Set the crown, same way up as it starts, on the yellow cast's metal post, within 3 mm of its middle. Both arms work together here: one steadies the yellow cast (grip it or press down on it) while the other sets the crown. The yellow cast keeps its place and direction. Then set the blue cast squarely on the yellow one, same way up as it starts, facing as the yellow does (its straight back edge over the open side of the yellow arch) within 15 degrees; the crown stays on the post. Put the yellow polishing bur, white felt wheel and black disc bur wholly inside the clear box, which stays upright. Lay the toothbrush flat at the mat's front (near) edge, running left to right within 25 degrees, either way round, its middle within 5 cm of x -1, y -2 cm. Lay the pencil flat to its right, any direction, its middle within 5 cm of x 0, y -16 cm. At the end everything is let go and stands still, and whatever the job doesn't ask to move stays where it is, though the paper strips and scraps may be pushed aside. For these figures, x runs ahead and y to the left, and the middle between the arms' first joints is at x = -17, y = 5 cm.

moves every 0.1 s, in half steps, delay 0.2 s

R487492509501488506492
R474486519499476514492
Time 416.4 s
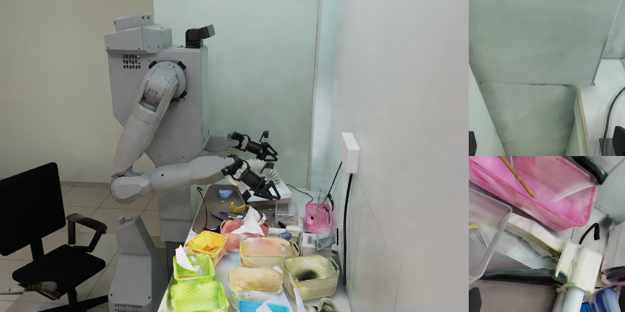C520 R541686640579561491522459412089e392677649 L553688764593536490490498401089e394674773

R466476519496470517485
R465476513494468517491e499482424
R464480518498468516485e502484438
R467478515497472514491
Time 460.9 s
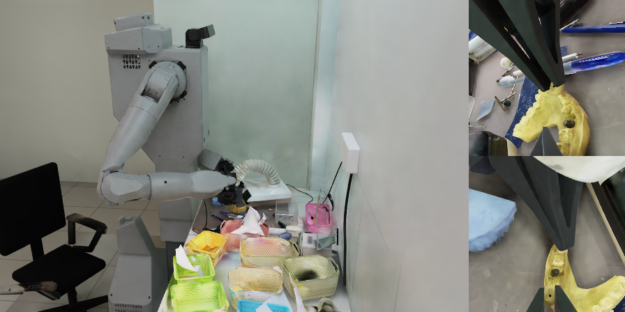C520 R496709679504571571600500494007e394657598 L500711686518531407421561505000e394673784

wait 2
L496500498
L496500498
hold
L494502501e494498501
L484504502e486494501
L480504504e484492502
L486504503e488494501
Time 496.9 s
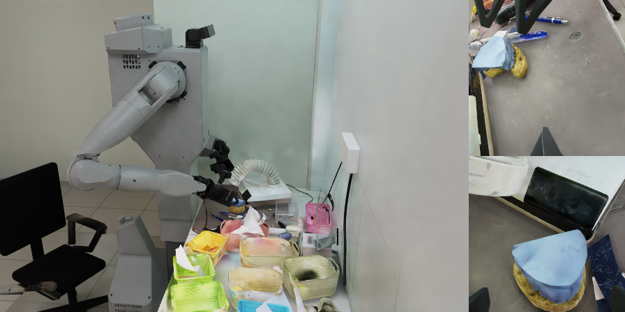C520 R496705678557556561573501431078e366648610 L484702720504542409409538514000e376663785

R515512511
R513512511e516512500
R513510509e516510496
R511508507
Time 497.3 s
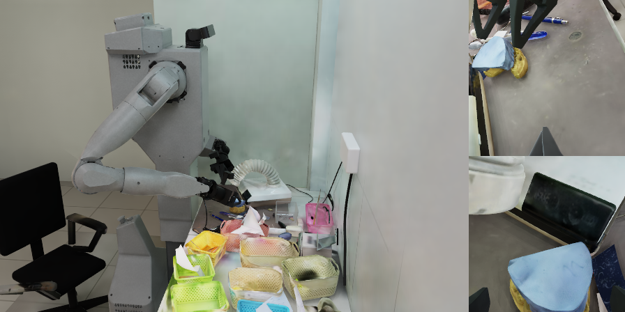C520 R499707681557555561572501431078e368651612 L484702720504542409409538514000e376663785

R511510505
R511510509
R509508509
R506504503498502500472
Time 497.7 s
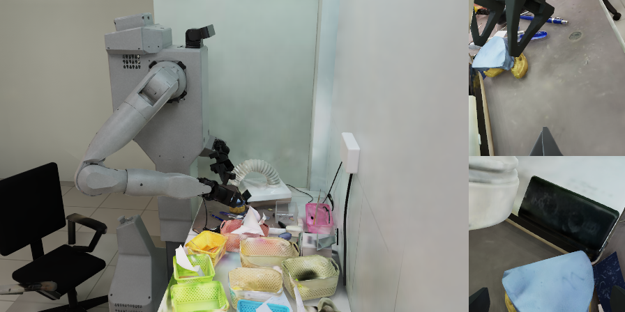C520 R501709683557555561572501431078e370653612 L484702720504542409409538514000e376663785

R504502500498502500472
R502502502500500500485e503500494
R502502500500500500491
R502502500500500498491
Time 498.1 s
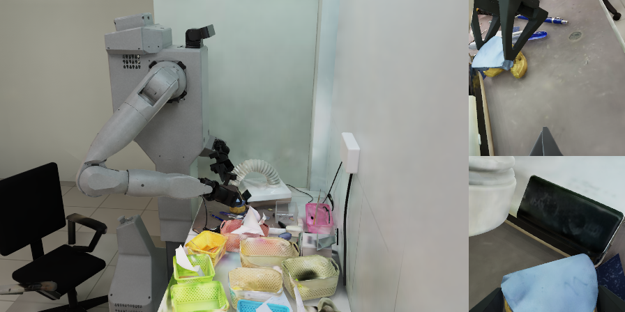C520 R501710683557555560572501431060e371654612 L484702720504542409409538514000e376663785

R502502502500500500491
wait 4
R498486496502500496490
R493472491505500493490
R485476487509500491490
R478488484509500491490
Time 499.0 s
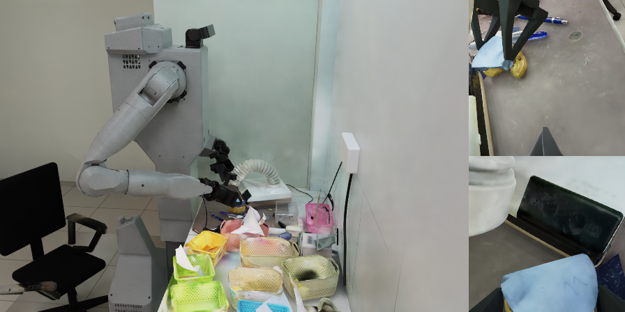C520 R501709683558554561572501431060e371653612 L484702720504542409409538514000e376663785

R479498486509500493490
R481500488508500495490
R487500487506500495490e494480478
R487498489506500495490e498478476
